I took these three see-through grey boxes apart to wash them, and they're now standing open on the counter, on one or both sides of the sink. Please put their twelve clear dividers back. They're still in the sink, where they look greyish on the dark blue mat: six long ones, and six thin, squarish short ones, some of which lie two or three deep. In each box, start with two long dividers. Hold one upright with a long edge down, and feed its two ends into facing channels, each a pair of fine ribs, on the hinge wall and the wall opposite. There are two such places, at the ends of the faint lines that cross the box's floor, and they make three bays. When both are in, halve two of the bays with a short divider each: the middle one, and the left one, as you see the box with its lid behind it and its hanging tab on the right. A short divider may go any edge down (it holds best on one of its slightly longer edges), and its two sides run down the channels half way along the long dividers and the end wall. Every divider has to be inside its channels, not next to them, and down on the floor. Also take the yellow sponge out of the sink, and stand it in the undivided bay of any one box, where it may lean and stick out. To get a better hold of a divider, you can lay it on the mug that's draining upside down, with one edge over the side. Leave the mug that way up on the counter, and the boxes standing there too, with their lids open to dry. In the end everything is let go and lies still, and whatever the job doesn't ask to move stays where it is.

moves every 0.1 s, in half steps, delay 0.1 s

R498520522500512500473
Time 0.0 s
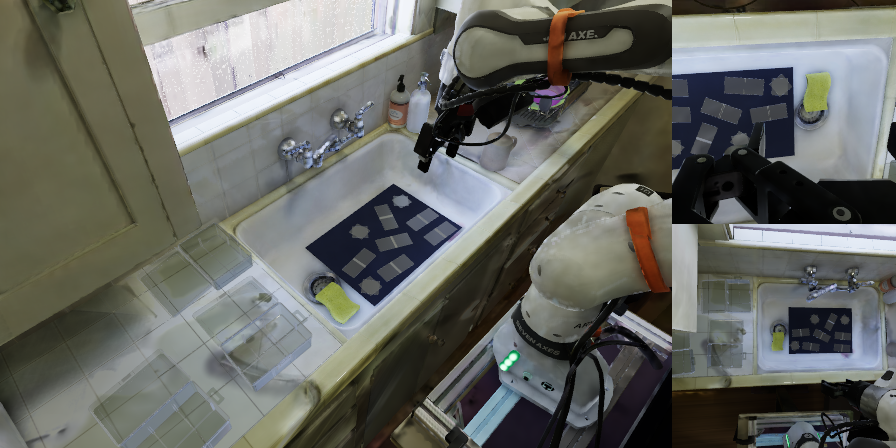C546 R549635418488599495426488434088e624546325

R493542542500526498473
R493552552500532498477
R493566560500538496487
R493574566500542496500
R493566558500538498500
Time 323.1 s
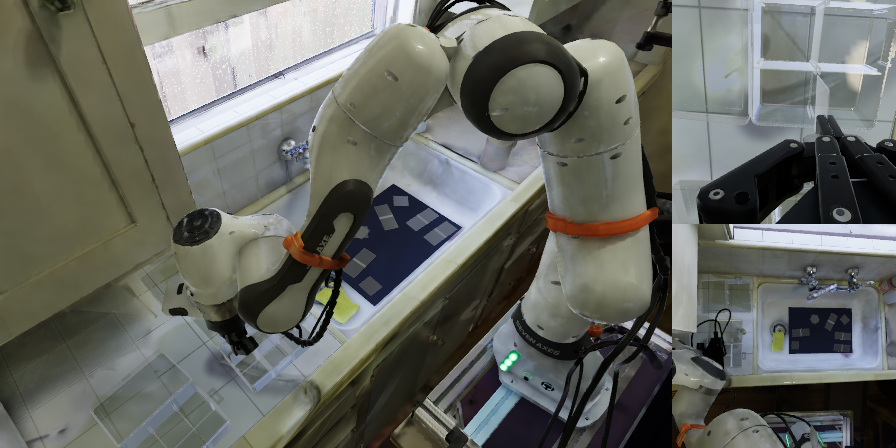C546 R452693350500600500572500431001e544556365

R506494498
R506494500
R506494502
R504494502
R504496502
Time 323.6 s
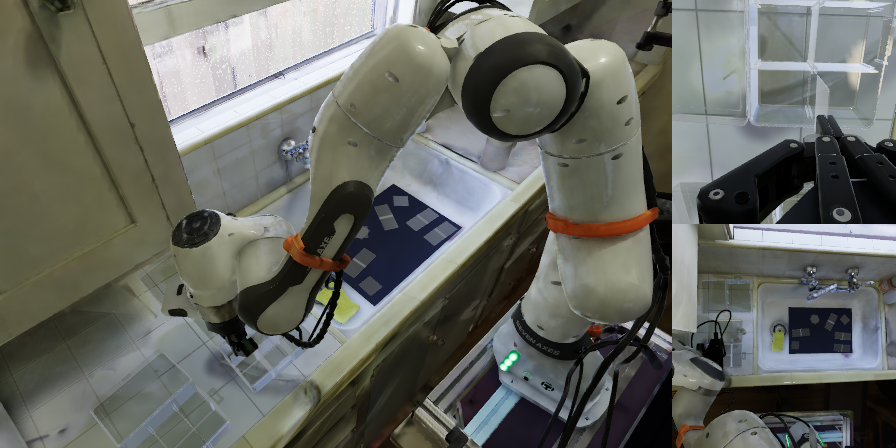C546 R453693350500600501571500430001e545555364

hold
hold
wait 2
R502496500
R502490500
R508486500498490500499
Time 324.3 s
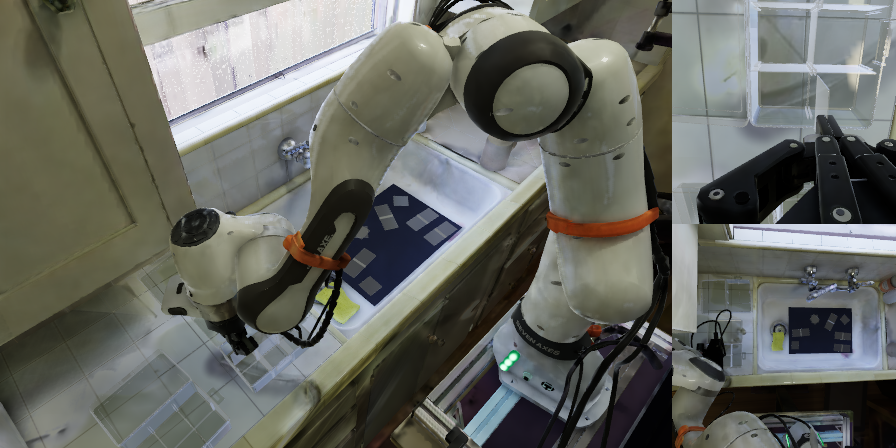C546 R453692350501600501571500430001e545555364

R514484502500482500499
R526488505498466500499
R538492507498454500499
R548496509498446500499
R550496511498442500499
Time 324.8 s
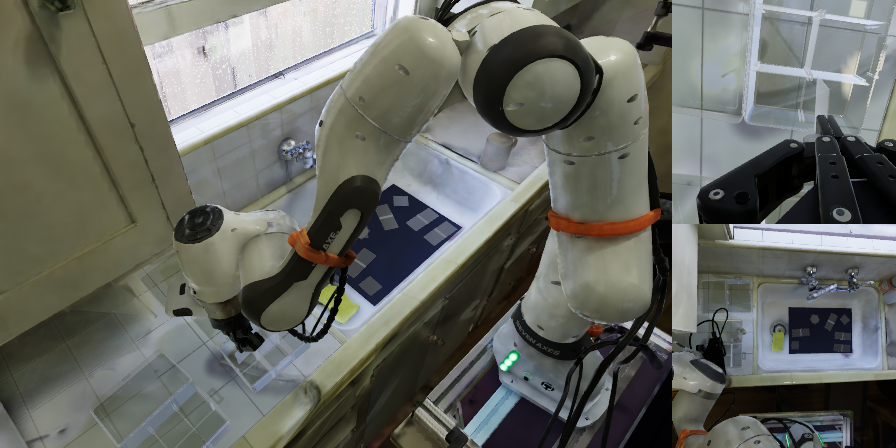C546 R456691350502600501580500440001e547553364

R548496513498440502499
R546496513498438504499
R544496513498438506499
R544496513498438506499
R534498511500446506499
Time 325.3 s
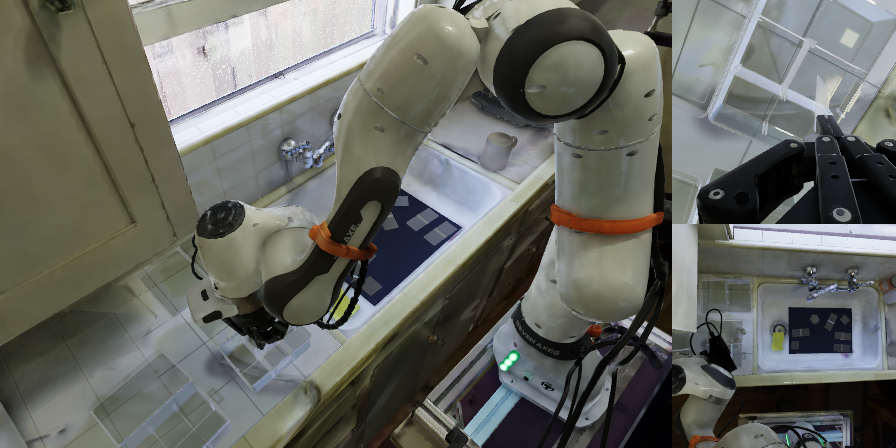C546 R466691352504600501596497473001e552550365

R526500509500456506499
R512504506500470508499
R504506504500480508499
R496506504500486508499
R494504502500490506499
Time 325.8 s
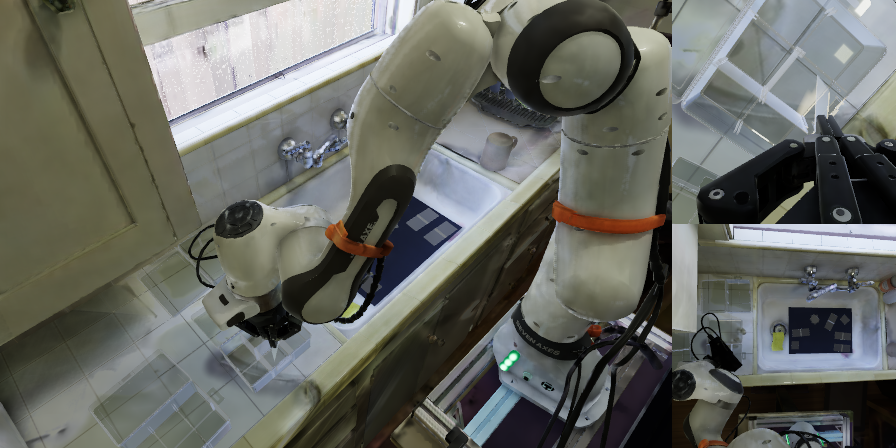C546 R470692353503600501599497488001e555548365

R492504502498490506499
R490508502498492506499
R490512502498492506499
R490516502498492506499
R488520502498492506499
R486524502498492506499
R486528502498492506499
R486532502498494506499
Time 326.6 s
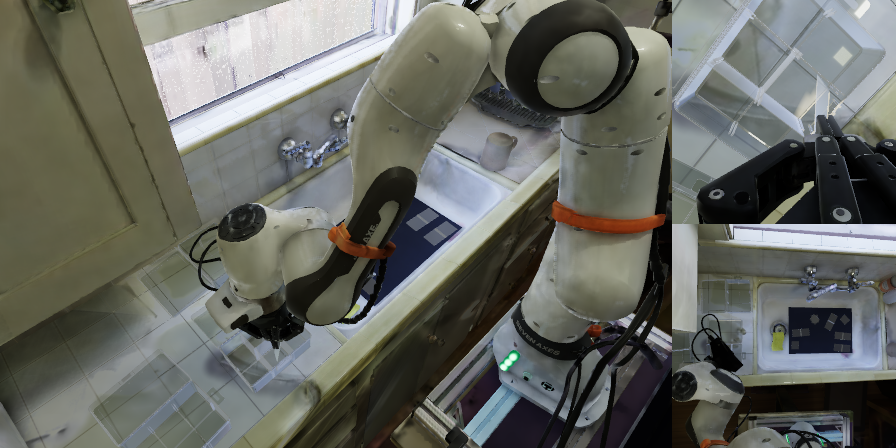C546 R471693353504600502599497489001e554549366

R484534502498494506499
R484536500498496506499
R484536498498496506499
R484534496498496506499
R482528494498498506499
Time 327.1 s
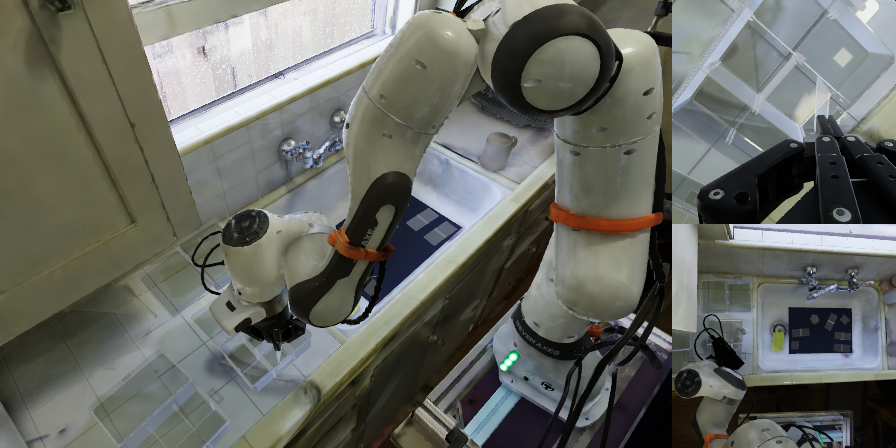C546 R471698354504600501600497491001e552550367

R482524496500498506499
R484520498500498506499
R484516502500498508499
R486514504498498506499
R488514506498498506499
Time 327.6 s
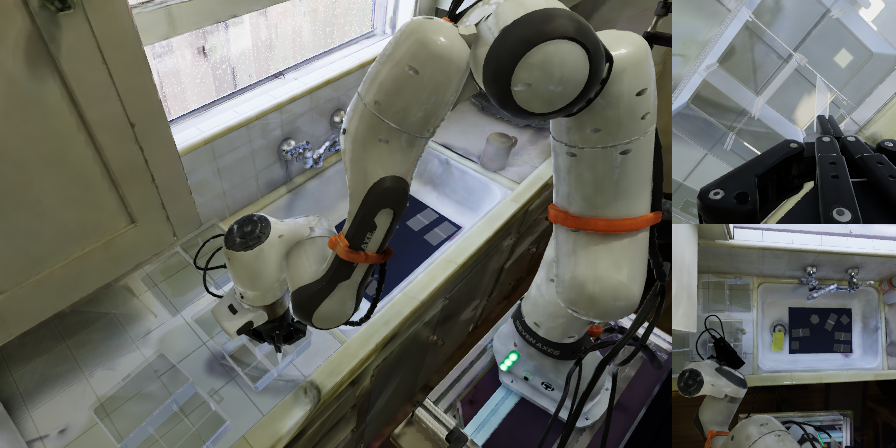C546 R471699354503600501600497491001e551551368

R492512504498498506499
R492512502498496506499
R490512500498496506499
R490512500498496506499
R490510500498496506499
R490510500498496506499
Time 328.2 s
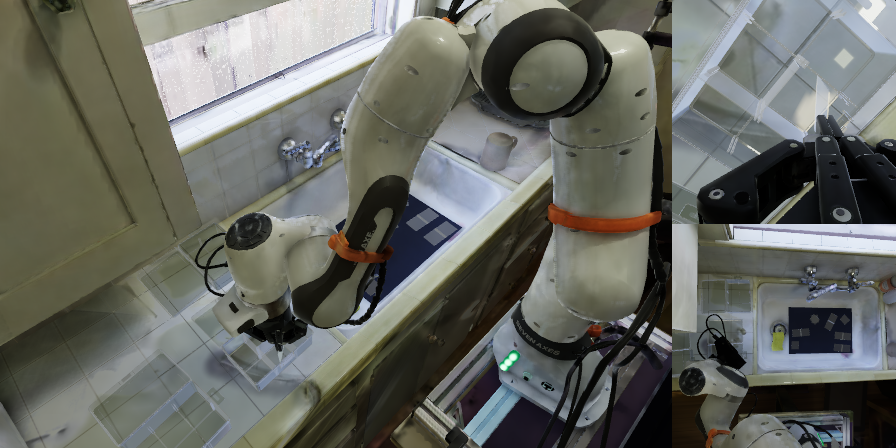C546 R471700355503600502599497490001e551552368

R492510500498496506499
R494508500
R496504498
R496500498
R498498496
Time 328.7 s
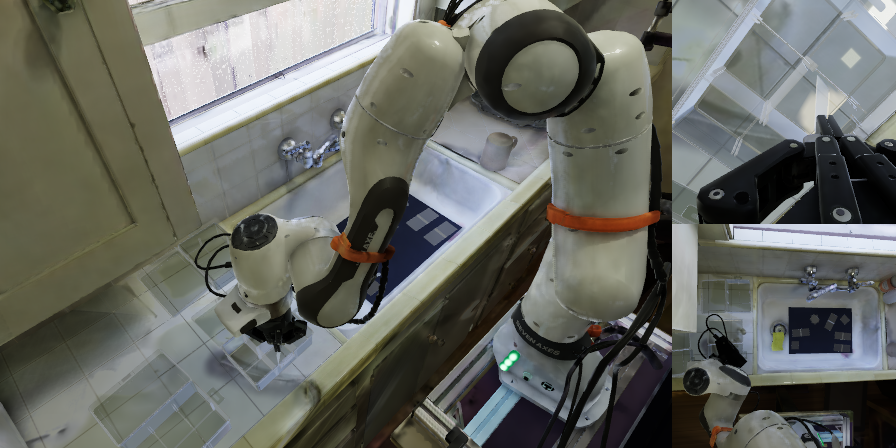C546 R470702356500600501600500492001e550552369

R498496496
R498496498
hold
hold
hold
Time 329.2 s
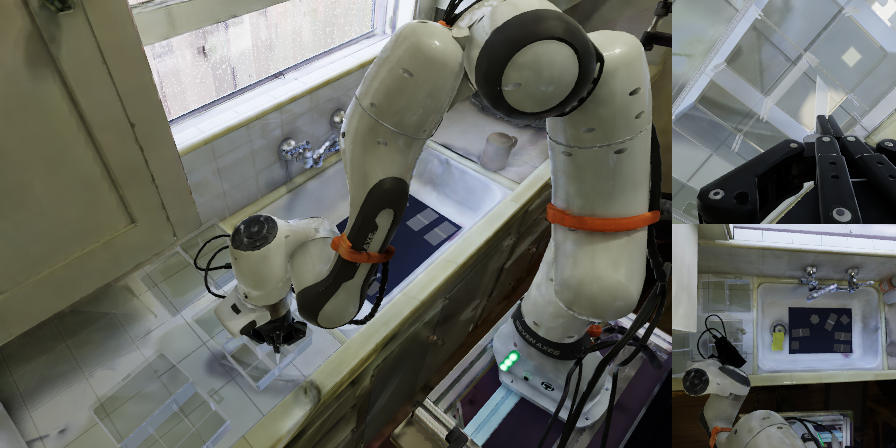C546 R470701355500600500600500492001e550552369

R500498504
R500498506
R500498508
R500498508
R500498510
R498498510
R498498510
R498498510
R498498508
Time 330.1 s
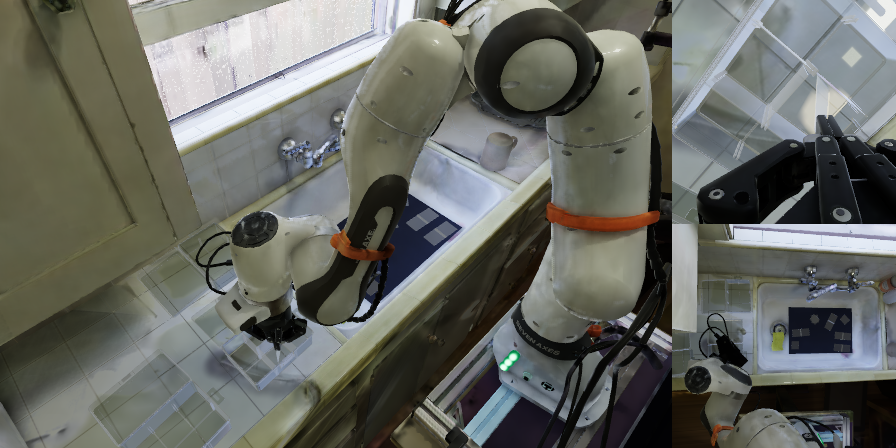C546 R470701357500600500600500491001e550552370

R498498506
R500498504
R500498504
hold
hold
hold
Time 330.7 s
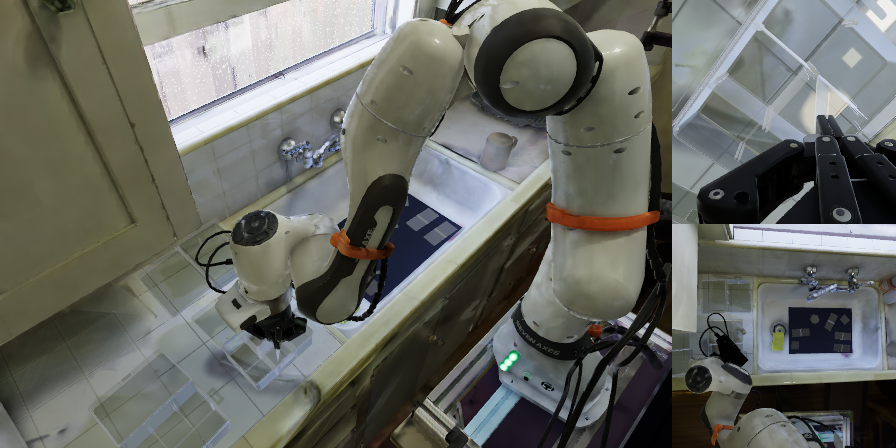C546 R470701357500600500600500492001e550552370

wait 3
R500500502
R498500504
R498500506
R496500506
R496500506
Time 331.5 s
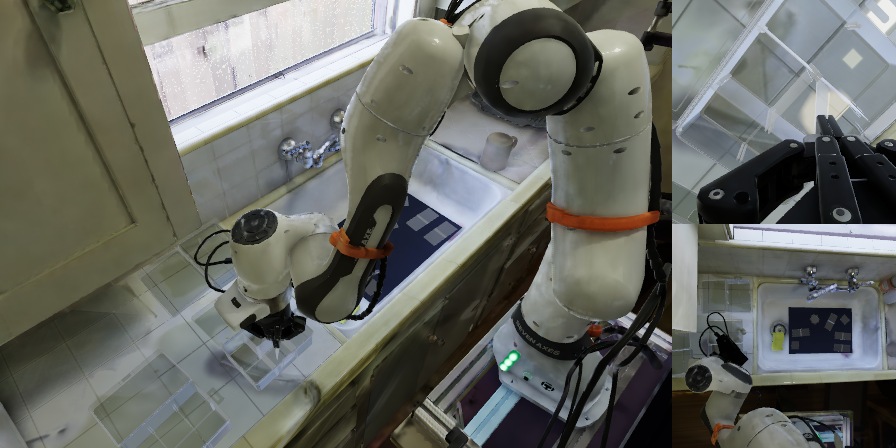C546 R470701358500600501600500492001e550552370

R496500504
R498502504
R498502504
R498502504
R498504504
R498504502
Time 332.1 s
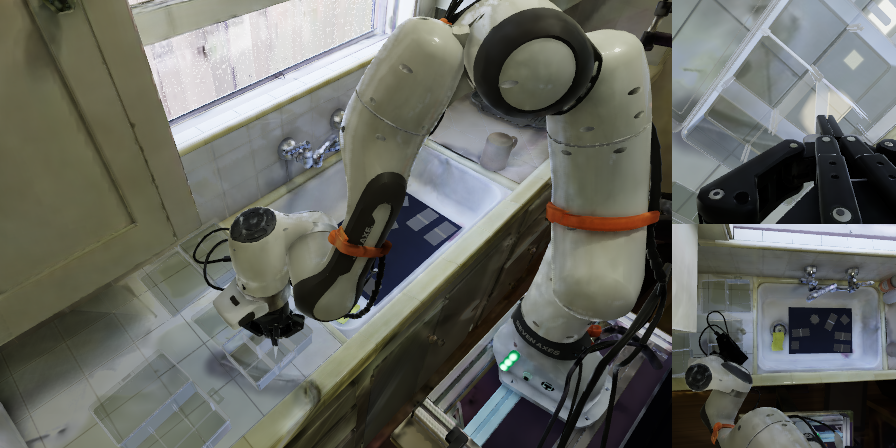C546 R469701359499600501600501492001e550552370

hold
R500504500
R500504500
R500504500
R500504498
R500504498
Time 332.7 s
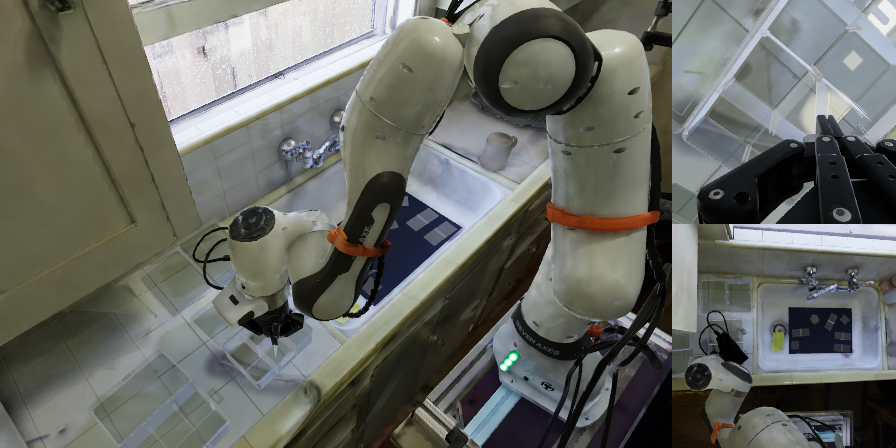C546 R469700359500600501600500492001e550552370

R500504498
R500504498
R500504498
hold
hold
hold
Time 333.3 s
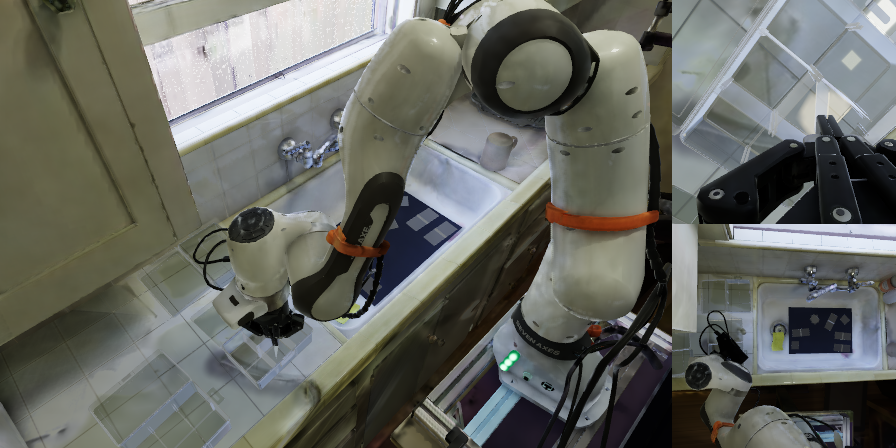C546 R469701359500600501600500492001e550553370

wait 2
R500498496
R502498492500498500499
R502498490
R504498486500496500499
R504498484500494500499
R506498480500494500499
R506496480
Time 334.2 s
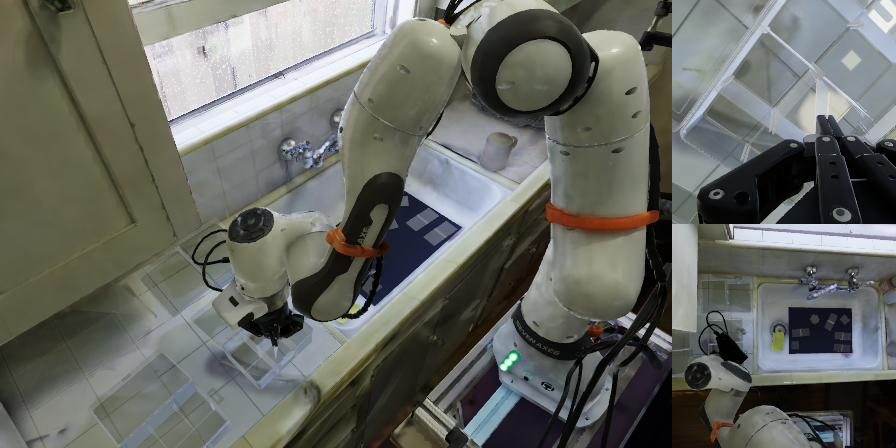C546 R469701358500600501600500494001e549553370

R508492482
R508488484
R508482488
R510474490
R510466494
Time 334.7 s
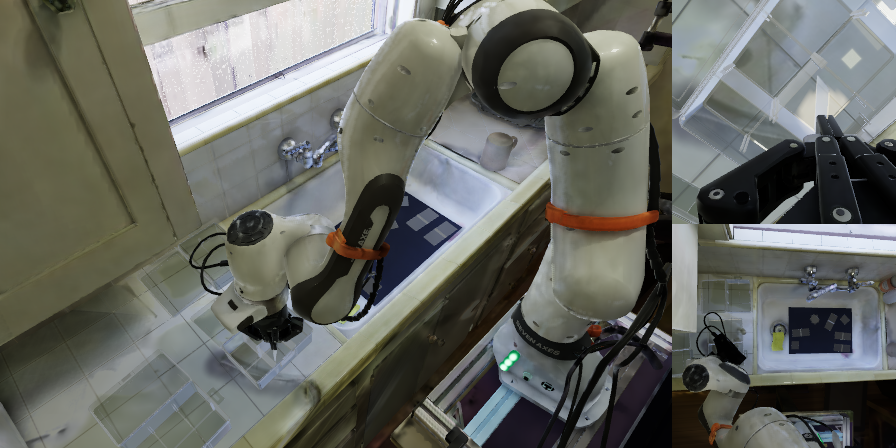C546 R469701356500600500600500495001e550552370

R510460498
R510454500
R512454502
R512454502
R514456502
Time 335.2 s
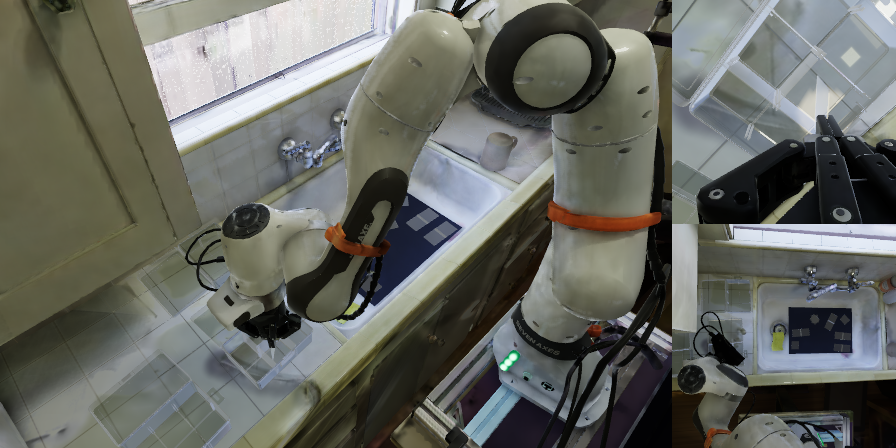C546 R468695355500600500600500495001e552550369

R514458502
R508466496502512500499
R500472490502524500499
R490480484502538498499
R483484478504550498499
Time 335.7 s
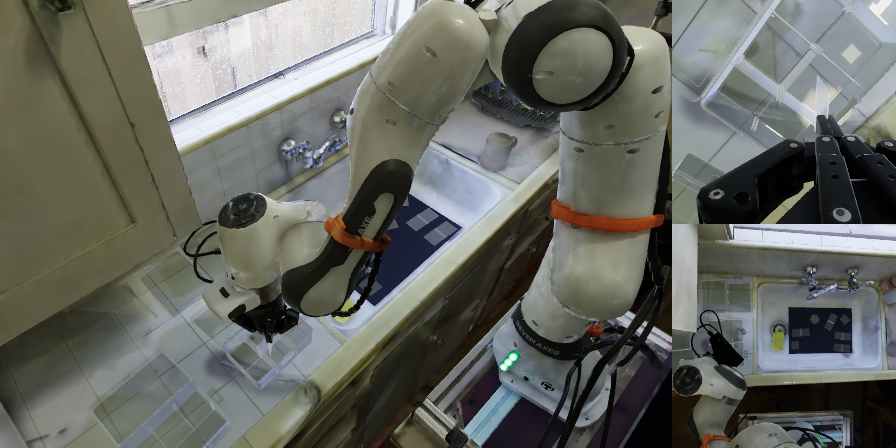C546 R467691355500600499600500490001e555549367

R475488471504556498499
R469492469504558500499
R467498469502558500499
R469502475502554498499
R474504479500546498499
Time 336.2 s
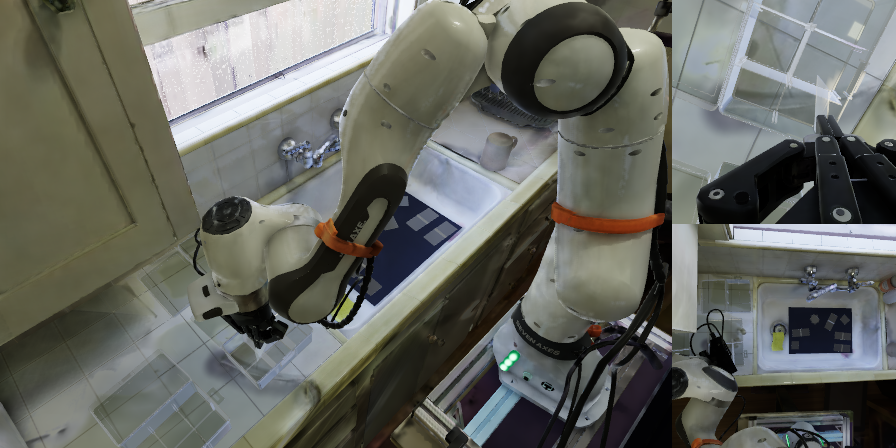C546 R463689351500600500592500460001e553549365

R478504484502540498499
R480504486502536498499
R482504486502534498499
R482502486502530498499
R488506490502524498499
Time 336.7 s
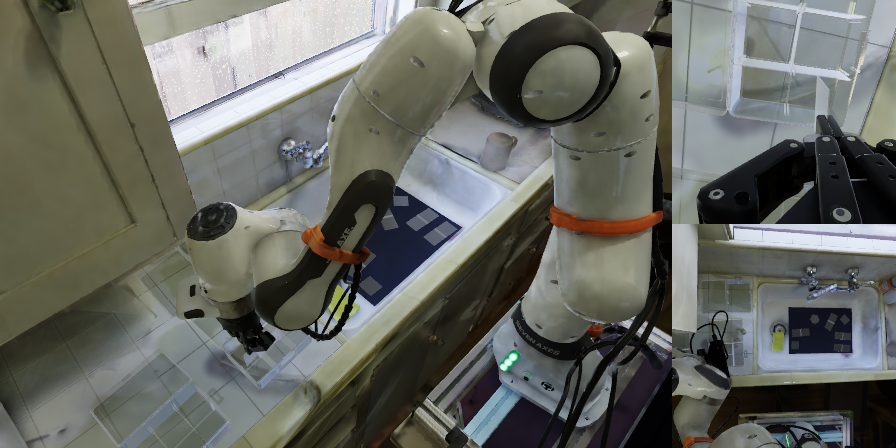C546 R458689348501600500581499441001e550551364

R492508492502518500499
R496508494502512500499
R498506496502510500499
R496502496502508500499
R496500496502508500499
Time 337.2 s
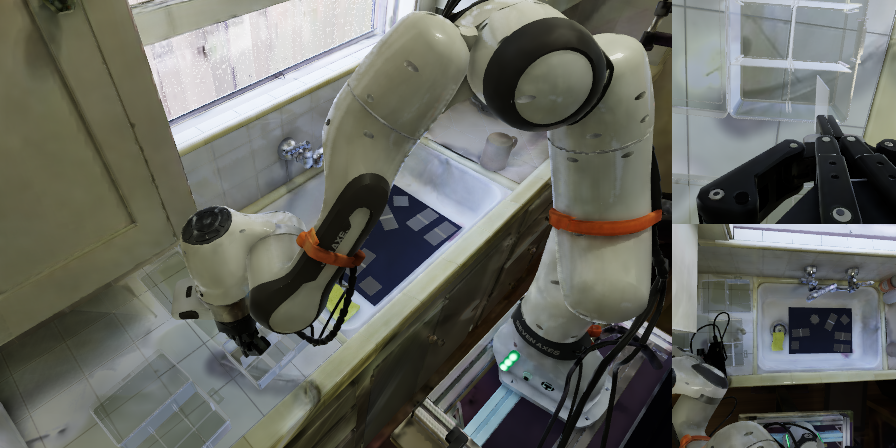C546 R458690347501600499578499437001e549552364

R496500496502506500499
R498500496502506500499
hold
hold
hold
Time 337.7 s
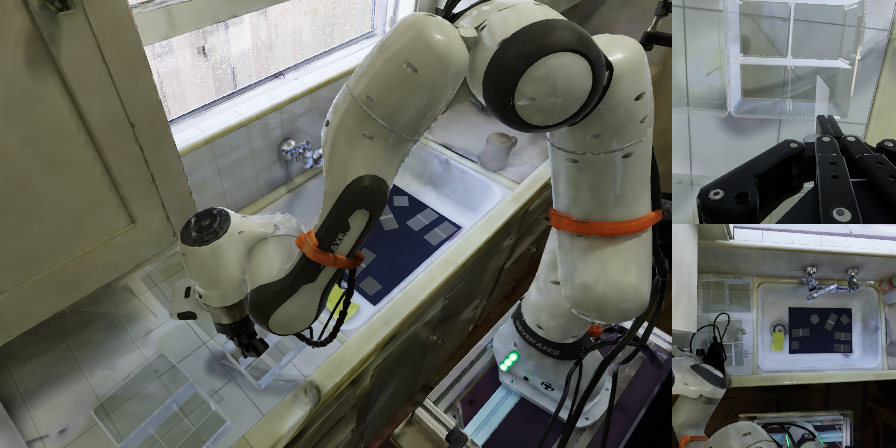C546 R457690347501600500576499435001e548552363

hold
hold
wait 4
R500502504502482500499
R500502506500466500499
R500504506500452500499
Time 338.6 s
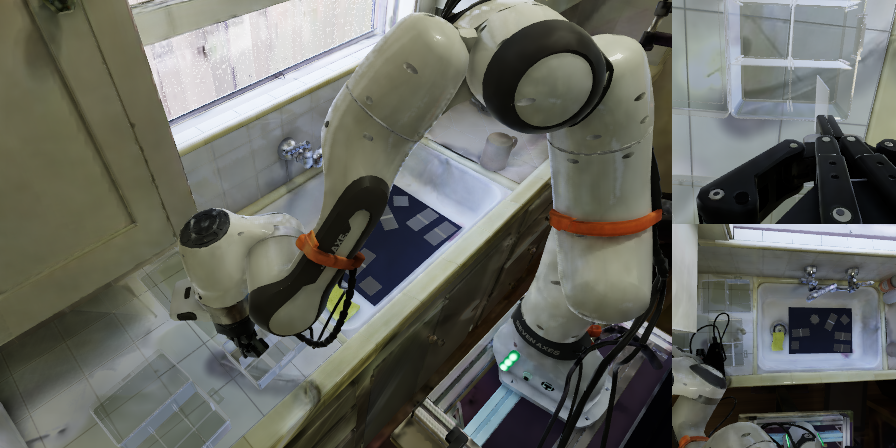C546 R457690347501600501577500437001e548552363

R498504506498444500499
R498502506498440500499
R498502506498440500499
R498502506498438500499
R500502506496438500499
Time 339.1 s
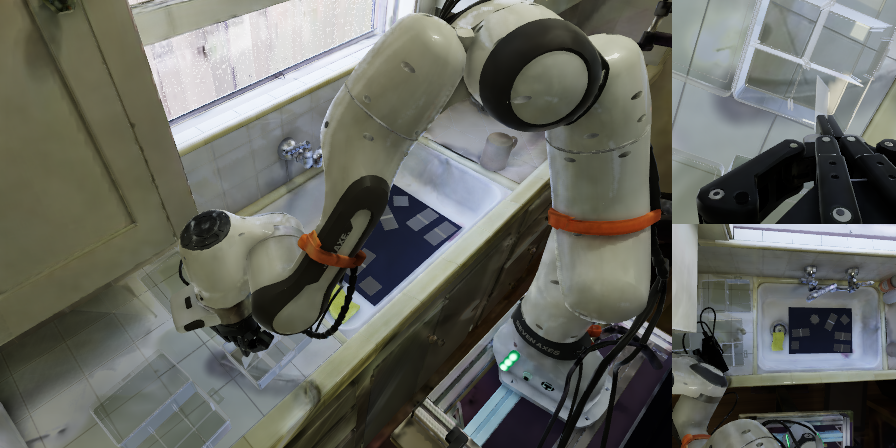C546 R457691348501600502593500464001e548553365

R500502506496438500499
R500502506496438500499
R498502506496440500499
R498502504496442500499
R498502502498458500499
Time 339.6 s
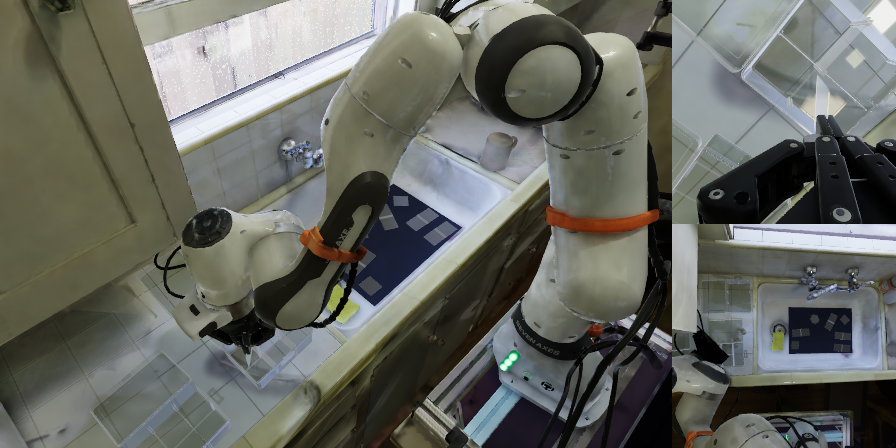C546 R457692350501600502600499502001e548553367

R500504500498472500499
R500504498498482500499
R500504496496488500499
R498506496496492500499
R498510498496494500499
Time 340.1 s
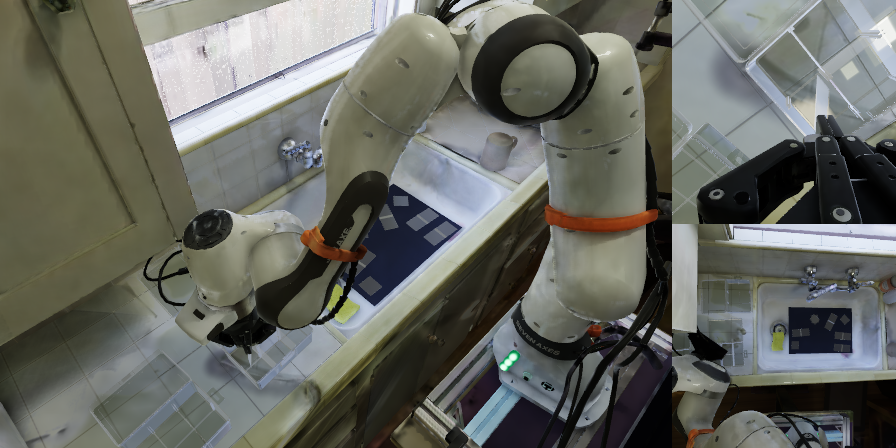C546 R457693350501600502599499512001e547554368

R498512498496494500499
R498514498496494500499
R496518498498494502499
R496518500498494502499
R496522500
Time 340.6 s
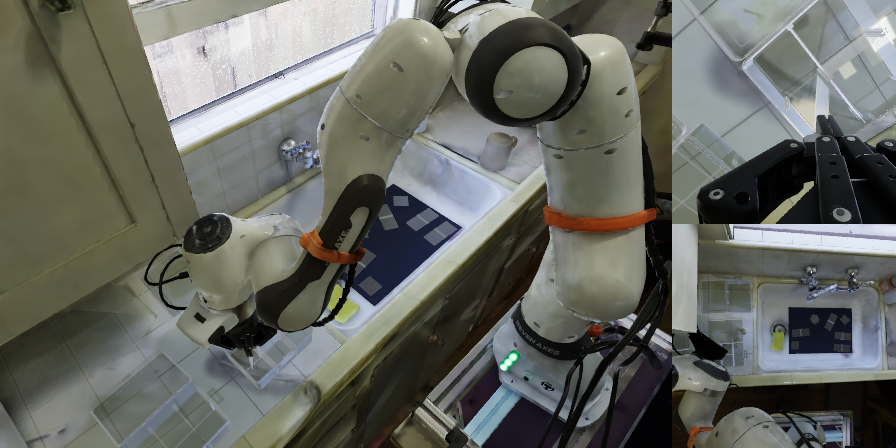C546 R458695350502600502599498513001e546555369

R494524500
R492524498
R490526496496498504499
R490526496496500506499
R490524494496500506499
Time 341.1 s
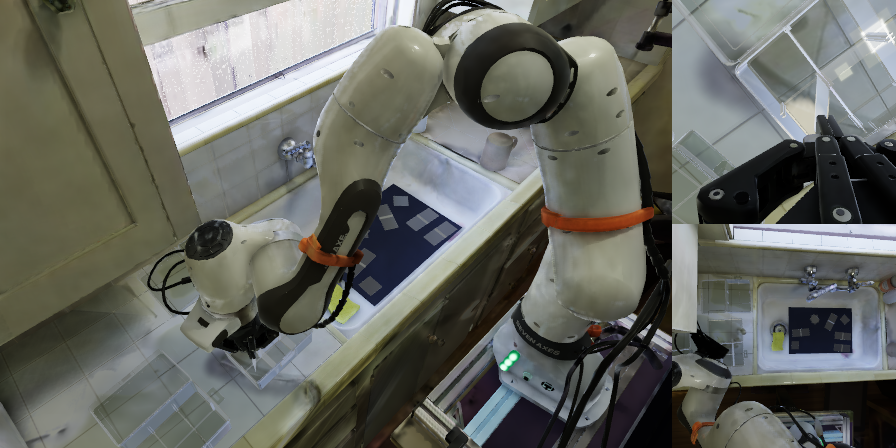C546 R458699350503600502599497514001e544557370

R492520498498500506499
R494514498
R496508502
R498504502498500506499
R502502504498500506499
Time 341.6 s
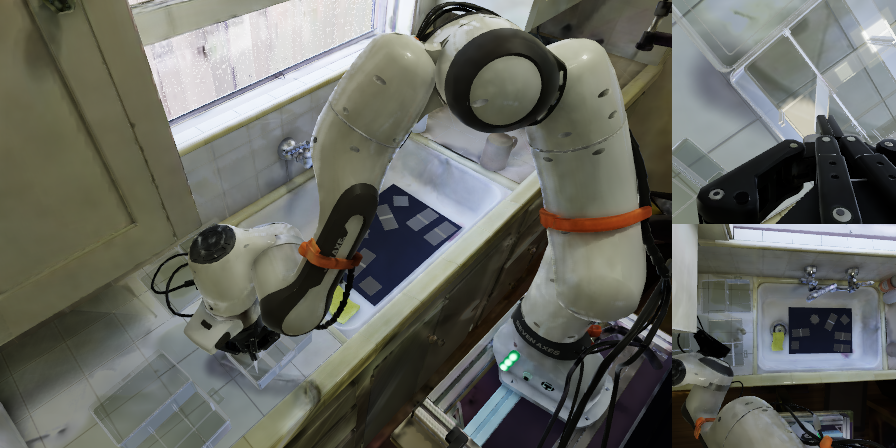C546 R459702351503600502599497514001e543559371

R504500504498500506499
R508500506498500506499
R510500506498498506499
R510500504498498506499
R510500502498498506499
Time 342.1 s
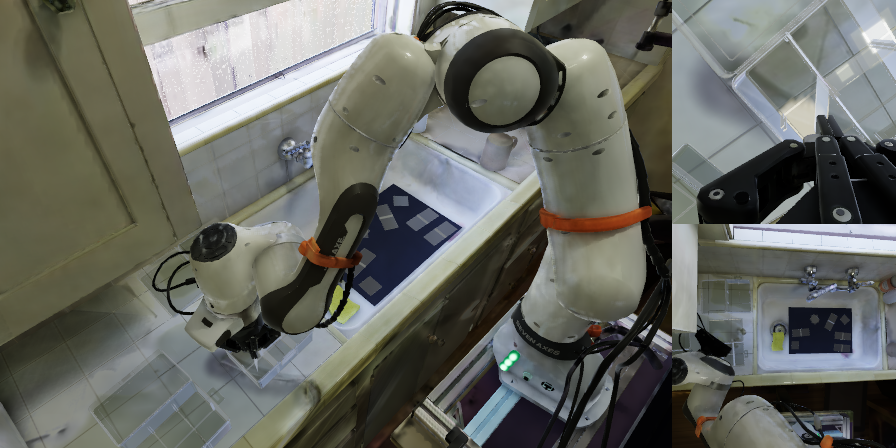C546 R459702352503600502599497514001e543559371

R506498500498498506499
R504496496
R498492490
R494490486
R490482482
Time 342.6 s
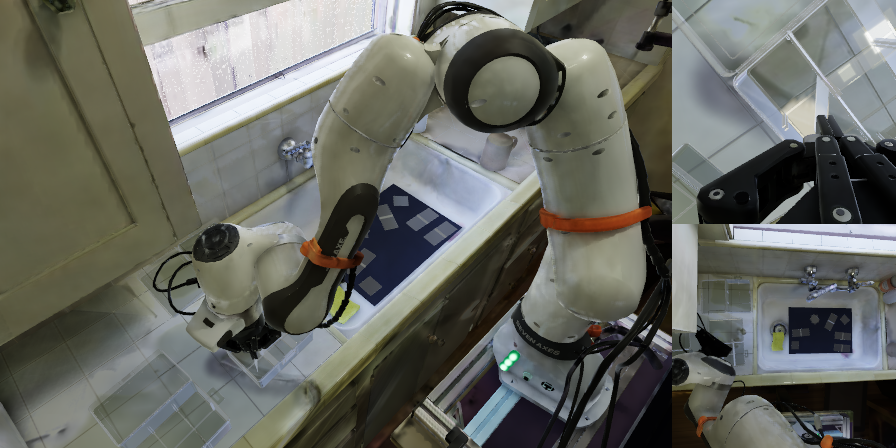C546 R459702352502600502599498514001e543558371

R488474480
R488460482
R492450488
R498442492
R504436494
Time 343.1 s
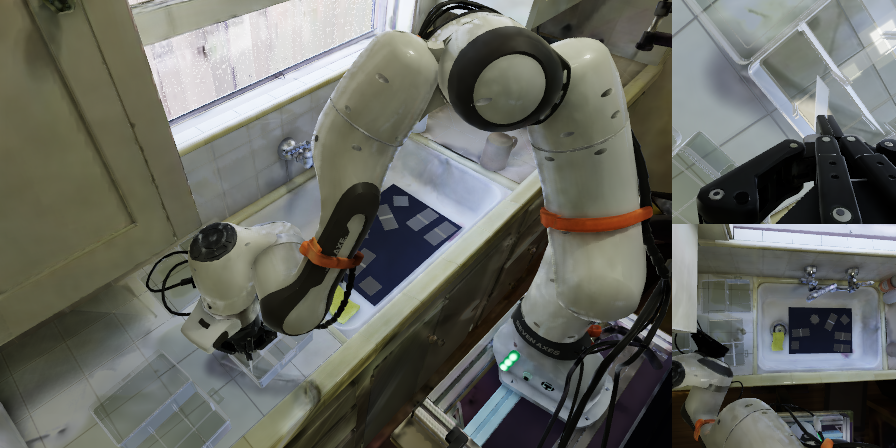C546 R456699350500600502599500515001e544557370

R506444496498512498499
R508454498496522498499
R508470500496536498499
R506480500498548498499
R506488500498554498499
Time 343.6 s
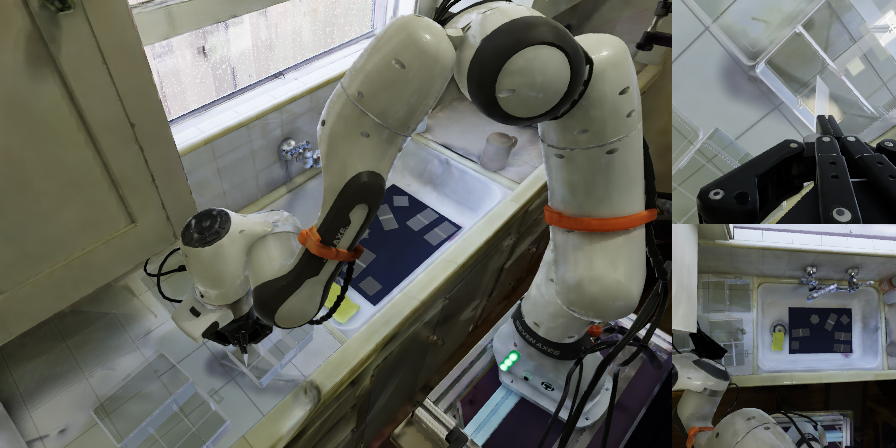C546 R455692350500600501600500501001e547554368

R504490500498556498499
R500490500498558498499
R498488498500558498499
R496486496500560498499
R496486496500560498499
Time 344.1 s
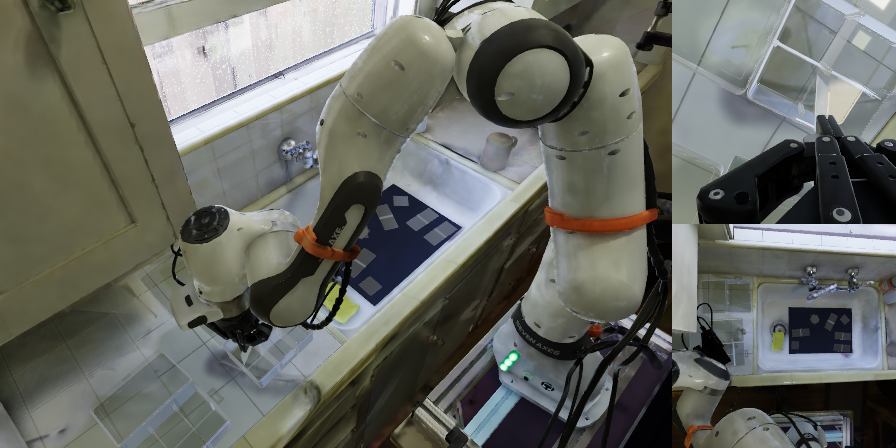C546 R455693351500600501594500467001e546555367

R496488496498558498499
R498488498498558498499
R500490498498546498499
R500494498500536498499
R502496496500522498499
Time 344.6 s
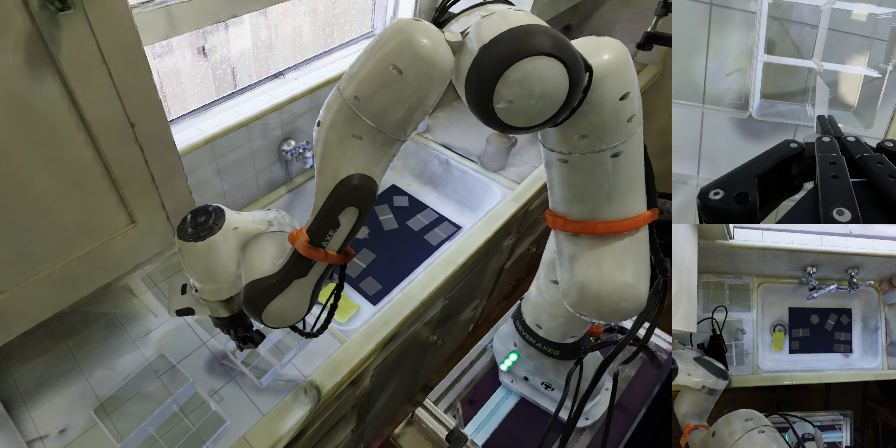C546 R454693352501600501581500441001e546555366

R502500494500514498499
R502498492498508498499
R500498494
R500498494
R500498494
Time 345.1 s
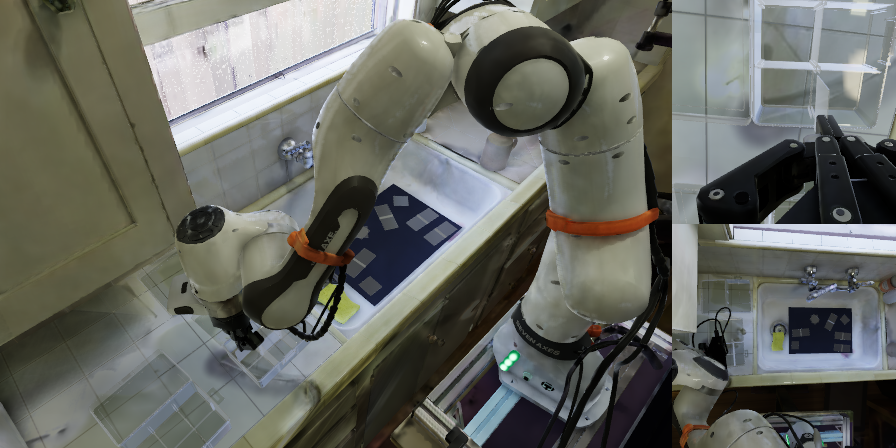C546 R454693352501600501576500436001e546555365

R500498492
R500498492
R500498494
R500498496
hold
hold
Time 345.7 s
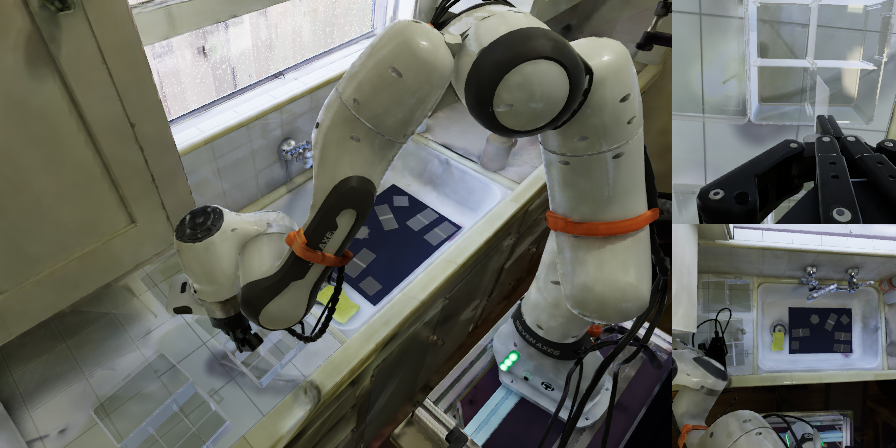C546 R454693351502600500575499434001e546555365

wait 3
R504500504
R506500508
R506500506
R506500506
R506498502
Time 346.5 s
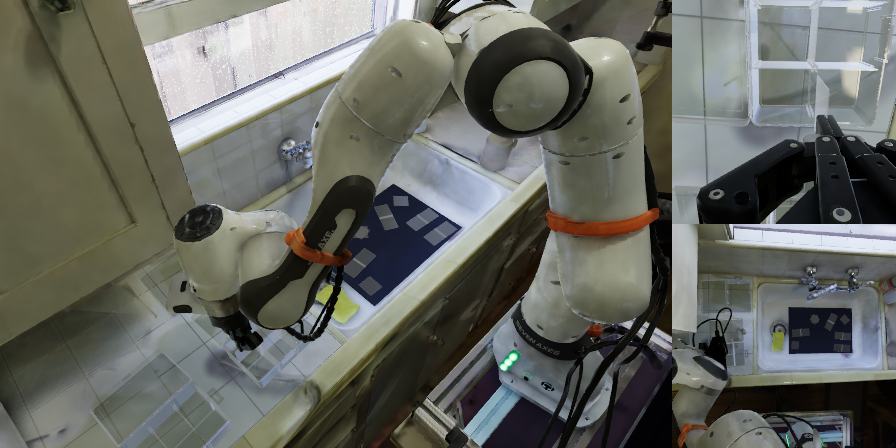C546 R454693352502600500575499434001e546555365

R506498502
R506498502
R506498502
R506498502
R506498502
R506498502
R506498502
R504498502
R502498502
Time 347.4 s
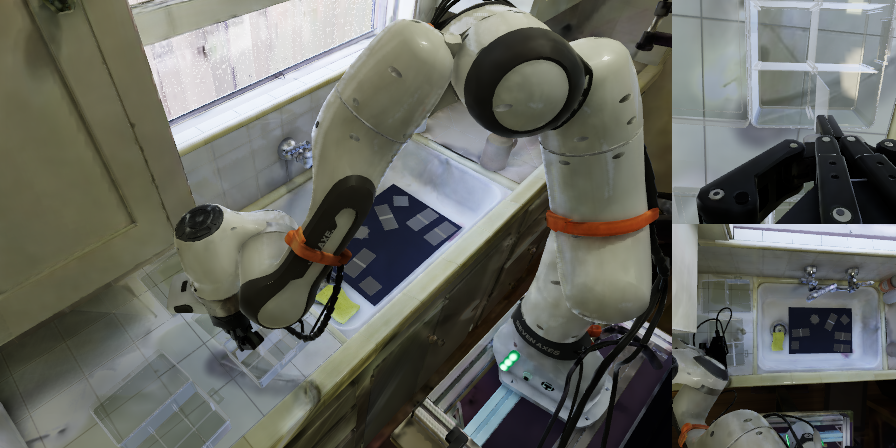C546 R455693352502600500575499434001e546555365

R502496500
hold
hold
hold
hold
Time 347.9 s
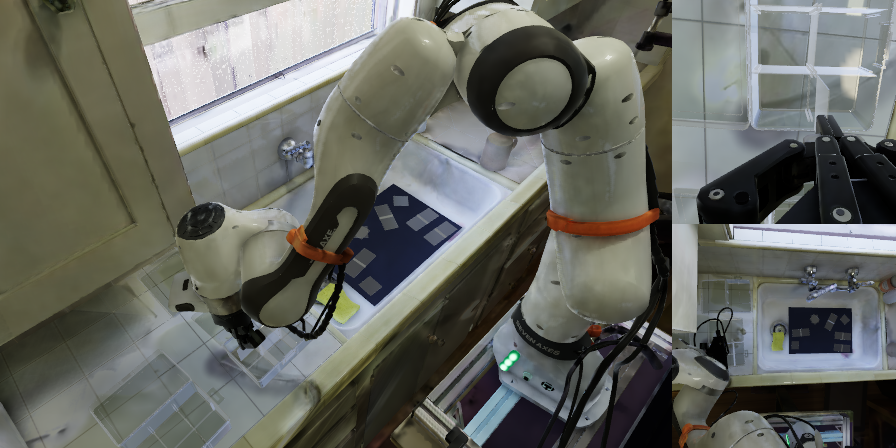C546 R455693352502600500576499435001e546554365

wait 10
R498504498
R496506498
R496506498
R496506500
R496506500
R496506500
R496506500
R496506500
R496506500
R496506500
R496504500
R496502500
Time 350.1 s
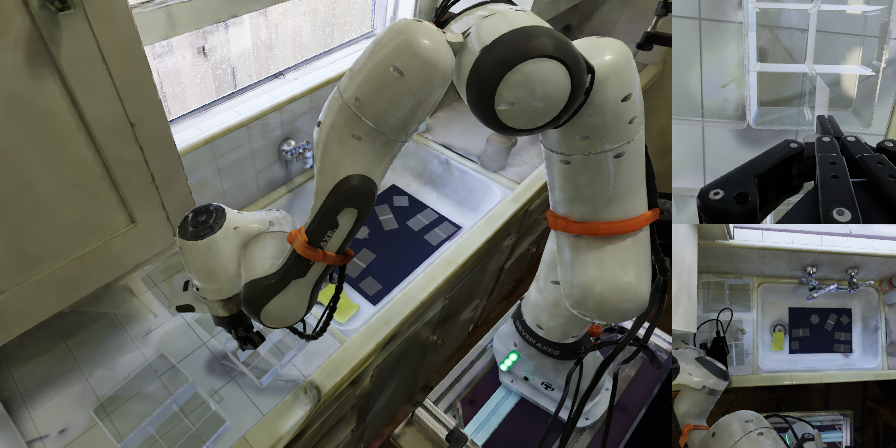C546 R455693352502600500576499435001e546554365

R496500502
R496498502
R496498502
hold
hold
hold
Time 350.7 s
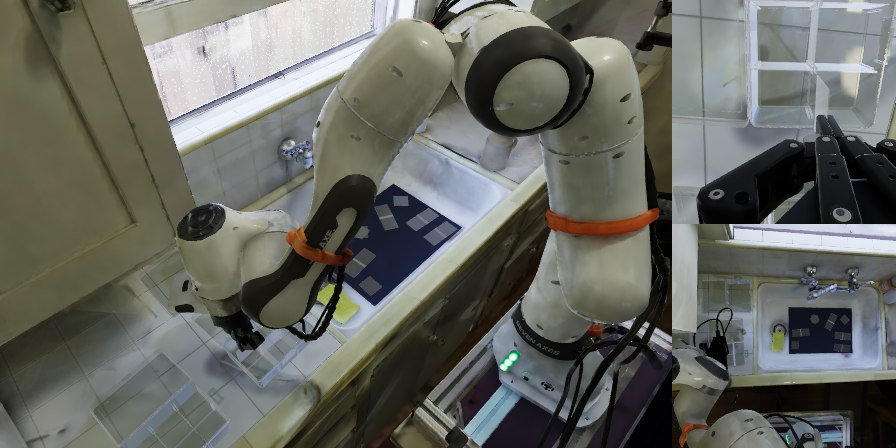C546 R455693352501600500576499434001e546555365

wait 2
R502496500
R502492500
R502486498
R502482498
R506484498
R508486498
R510490498
R510494498
R510496498
R510500498
R510500498
R510500498
R510500498
R510500498
R510498498
R510498498
R508498498
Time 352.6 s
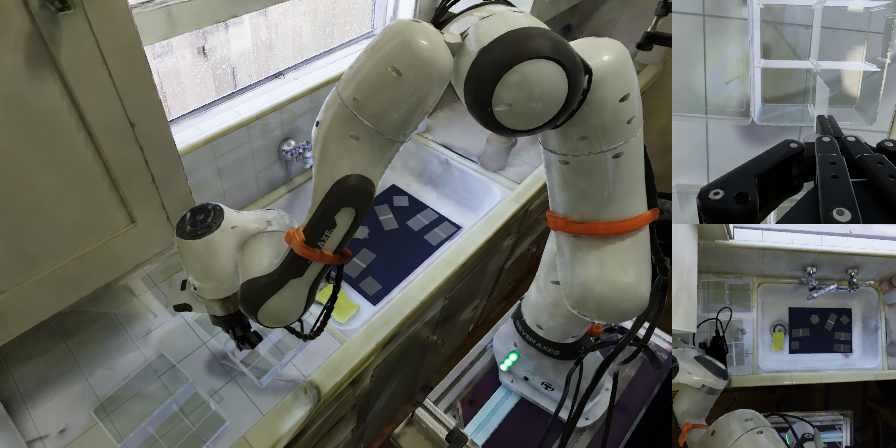C546 R454693352501600500576499434001e546555365

R506498498
R504496500
R504496500
R502496502
R502496502
R502494502
R502496502
R502496502
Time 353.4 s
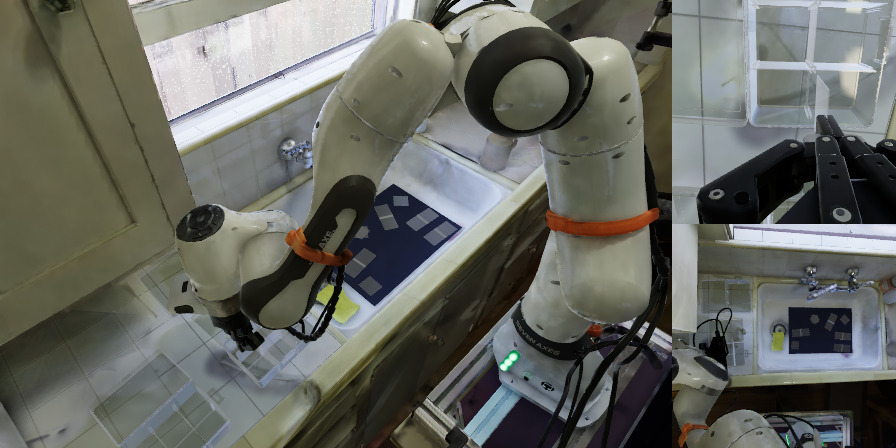C546 R455693352502600500576499434001e546555365

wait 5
R498502502
R496504504
R496504504
R496504502
R496504502
R496504502
R496504502
R496504502
R496504500
R496504500
